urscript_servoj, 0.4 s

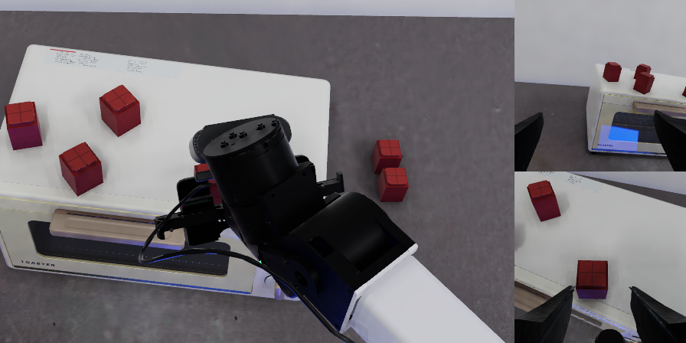R joints 37 97 98 -43 18 15, 415 -60 268, 71 18 -68, 24 -97 0, 48. L joints 2 16 23 -7 14 -11, 244 265 273, 97 -23 -4, -22 -95 20, 93. Camera -2 -6 921, 55 -10 -83, -5 -99 9
servoj([0.6411, 1.6904, 1.7051, -0.7430, 0.3094, 0.2680]) # right
rq_move(125) # right
servoj([0.0289, 0.2847, 0.3939, -0.1261, 0.2451, -0.1944]) # left
rq_move(2) # left

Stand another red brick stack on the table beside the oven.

servoj([0.6671, 1.6998, 1.7257, -0.7620, 0.3337, 0.2889]) # right
rq_move(124) # right
